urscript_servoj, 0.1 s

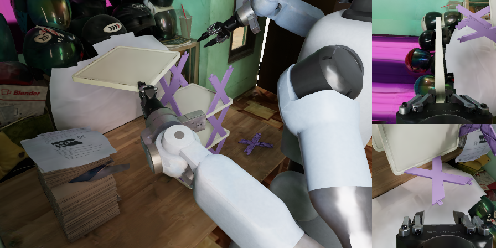R joints -2 30 -11 107 -38 30 -51, 612 -185 562, 69 42 -58, 1 80 59, 53. L joints 104 -53 -71 -133 29 -20 10, 424 293 582, 92 -39 4, 2 -6 -100, 15. Camera -133 683 893, 58 -60 -55, -72 -70 0
servoj([-0.0397, 0.5204, -0.1932, 1.8644, -0.6648, 0.5221, -0.8885]) # right
rq_move(125) # right
servoj([1.8119, -0.9173, -1.2411, -2.3197, 0.5070, -0.3473, 0.1742]) # left
rq_move(218) # left

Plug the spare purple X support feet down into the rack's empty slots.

servoj([-0.0302, 0.5085, -0.1867, 1.8658, -0.6502, 0.5296, -0.8928]) # right
rq_move(123) # right
servoj([1.7756, -0.9215, -1.1413, -2.3518, 0.5488, -0.2999, 0.1508]) # left
rq_move(255) # left
